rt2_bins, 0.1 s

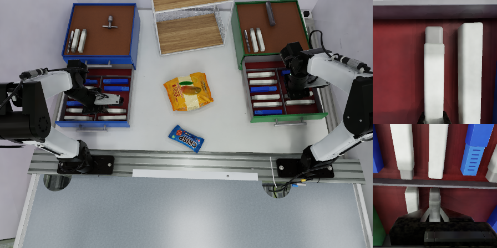R 282 -386 70, 4 -30 -95, 99 11 1, 15. L 223 362 31, 0 -31 -95, -100 1 0, 15. Camera -162 28 898, 35 1 -94, 1 -100 0

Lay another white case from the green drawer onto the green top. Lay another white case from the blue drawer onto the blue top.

0 129 128 140 128 128 131 255 128 128 139 128 129 130 255
